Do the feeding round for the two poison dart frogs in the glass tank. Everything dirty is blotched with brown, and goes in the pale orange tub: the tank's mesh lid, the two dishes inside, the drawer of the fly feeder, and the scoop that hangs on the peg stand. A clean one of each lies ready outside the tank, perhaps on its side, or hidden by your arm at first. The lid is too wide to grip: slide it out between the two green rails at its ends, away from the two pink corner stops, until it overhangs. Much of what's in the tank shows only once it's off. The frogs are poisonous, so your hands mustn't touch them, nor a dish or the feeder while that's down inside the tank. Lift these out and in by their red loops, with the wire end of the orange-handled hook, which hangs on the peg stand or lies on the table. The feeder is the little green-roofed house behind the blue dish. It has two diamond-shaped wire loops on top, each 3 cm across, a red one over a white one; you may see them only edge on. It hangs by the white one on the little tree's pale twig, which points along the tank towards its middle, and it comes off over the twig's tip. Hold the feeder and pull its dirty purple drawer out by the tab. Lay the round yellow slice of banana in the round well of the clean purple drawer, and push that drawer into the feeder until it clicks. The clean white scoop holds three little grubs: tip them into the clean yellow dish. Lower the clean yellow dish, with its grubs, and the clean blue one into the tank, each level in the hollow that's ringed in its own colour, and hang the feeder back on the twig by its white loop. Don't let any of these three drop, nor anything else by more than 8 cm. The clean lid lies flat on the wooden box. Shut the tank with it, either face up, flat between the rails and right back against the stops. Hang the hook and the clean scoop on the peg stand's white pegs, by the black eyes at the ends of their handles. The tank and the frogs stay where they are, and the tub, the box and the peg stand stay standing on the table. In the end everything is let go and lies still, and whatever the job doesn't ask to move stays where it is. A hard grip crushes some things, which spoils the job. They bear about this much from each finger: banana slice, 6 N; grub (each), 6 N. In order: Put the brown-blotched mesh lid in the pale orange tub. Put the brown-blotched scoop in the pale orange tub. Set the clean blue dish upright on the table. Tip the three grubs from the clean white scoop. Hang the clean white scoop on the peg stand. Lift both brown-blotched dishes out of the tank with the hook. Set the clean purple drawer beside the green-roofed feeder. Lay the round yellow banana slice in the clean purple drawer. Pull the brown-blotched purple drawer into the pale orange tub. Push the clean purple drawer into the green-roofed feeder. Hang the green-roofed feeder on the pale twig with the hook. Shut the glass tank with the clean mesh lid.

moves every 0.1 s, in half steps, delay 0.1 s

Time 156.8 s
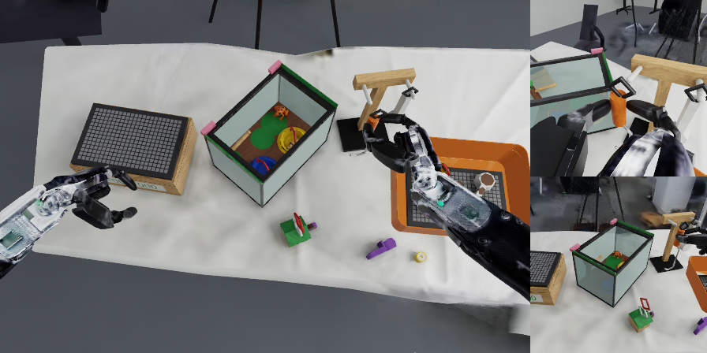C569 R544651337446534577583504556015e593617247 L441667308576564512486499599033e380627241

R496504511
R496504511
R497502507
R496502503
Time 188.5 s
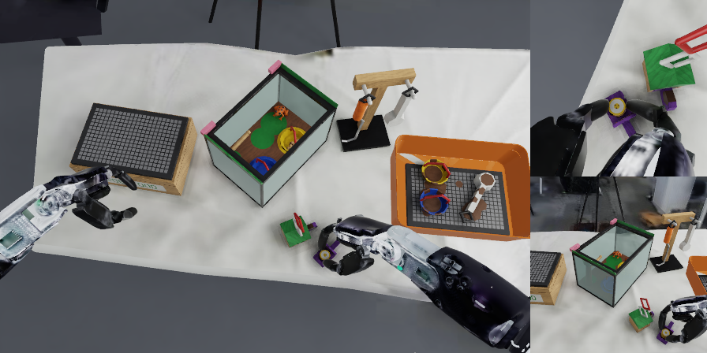C569 R525690289445583486475499597017e592636239 L441667308576564512486499599034e380627241

R502504500
R502504500
R502504500
R502504500
R502504500
R502504500
R502504500
R502504500
R502504500
R502504500
R502504500
R502504500
R502500500
R502496500
R504492497
R505490495
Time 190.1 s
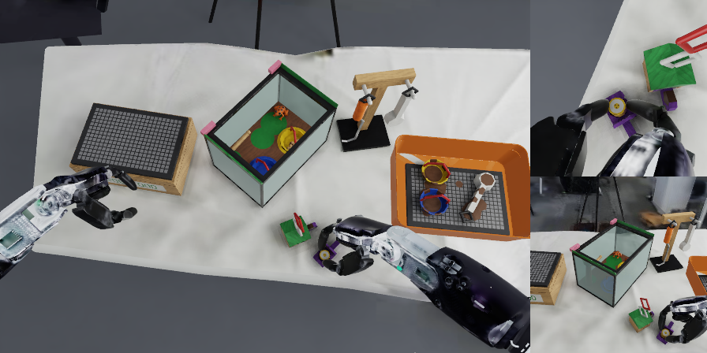C569 R525690289445583486475500597016e592636239 L441667308576564512486499599034e380627241

R506498497
R504506499
R502512500
R500510500
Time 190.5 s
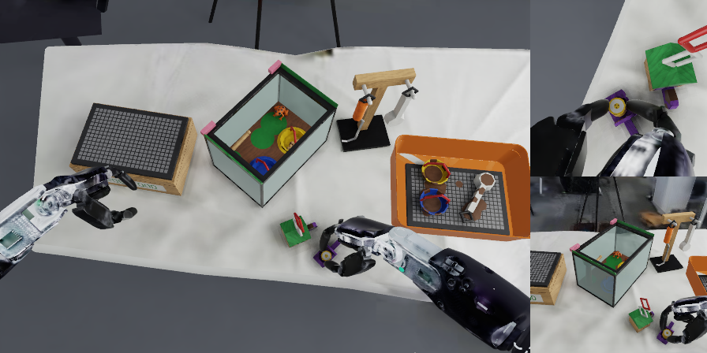C569 R526690289446583486475499597016e593635239 L441667308576564512486499599034e380627241

R500506498
R502504498
R502504498
R502504498
R502504498
R502504498
R502504498
R502504498
R502504498
R502504498
R502504498
R502504498
R502504498
R502504498500500500518
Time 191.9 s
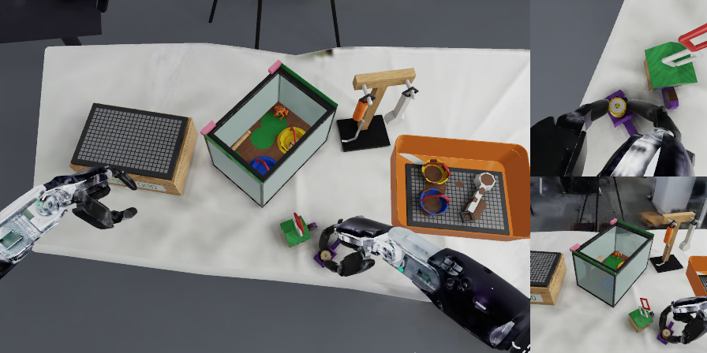C569 R526691289445583487475499597016e593636239 L441667308576564512486499599034e380627241

R502504498500500500518
R502504498500500500510
R502504498498500500505
R502504498
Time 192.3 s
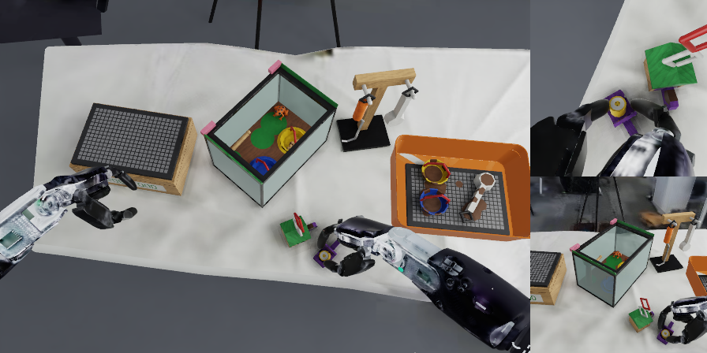C569 R526691289445582487475499597025e593636239 L441667308576564512486499599034e380627241

R502504498
R502504498
R502490498
R502476498
R506458501
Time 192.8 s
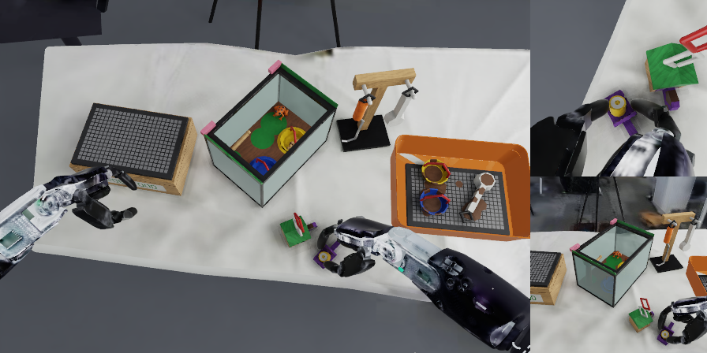C569 R526690288445582485475500597026e593635239 L441667308576564512486499599034e380627241

R511446506
R513452506
R511462506
R507478505
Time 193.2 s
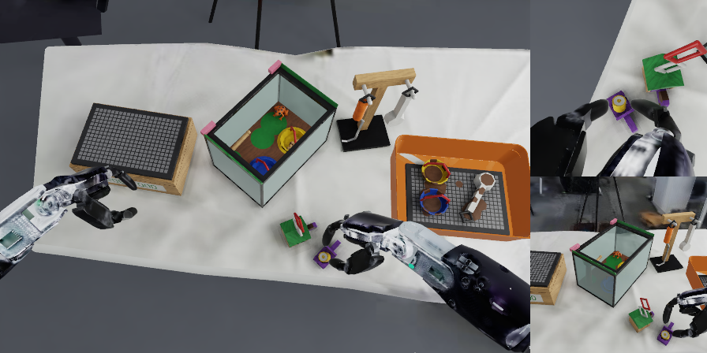C569 R527681288445582485474500597026e595631238 L441667308576564512486499599034e380627241

R503490504
R500494502
R500496502
R502496502
R502496502
R500496502
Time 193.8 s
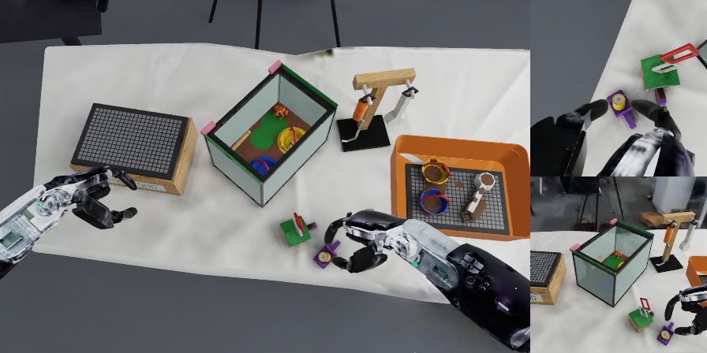C569 R528680289445582486475500597026e595630237 L441667308576564512486499599034e380627241

hold
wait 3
R498506498504498487500
R496514499508498475500
R492516497510494470500
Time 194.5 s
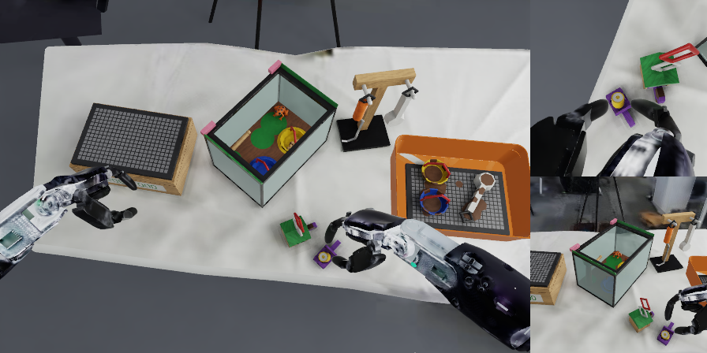C569 R528680289451586488475499597026e595629238 L441667308576564512486499599034e380627241

R487516496508494471500
R490510497506496483500
R490508497504496487500
R494512499506496483500e490482528
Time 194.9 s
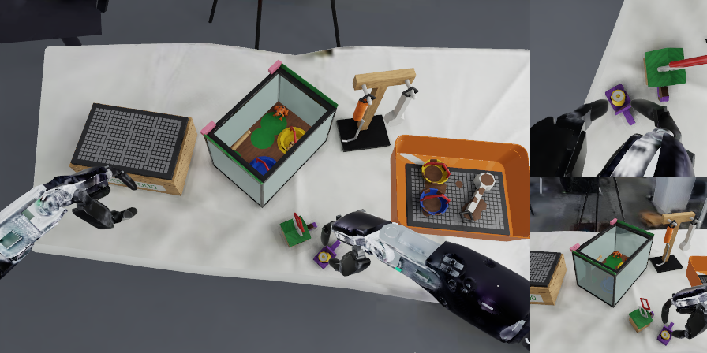C569 R527683288467594491473499596026e594628243 L441667308576564512486499599034e380627241

R490510497505494481500e488478532
R494504501504496487500
R492506499504496489500
R493512497504496485500
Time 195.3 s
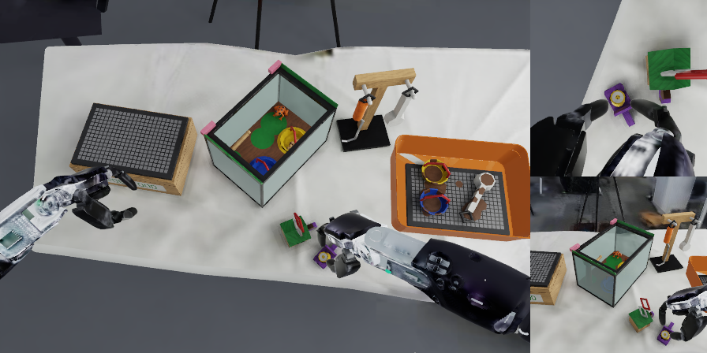C569 R526685288478597494471499596026e592625247 L441667308576564512486499599034e380627241

R492510497504496483500
R494506499503498490500e489484522
R494502499e494486513
hold
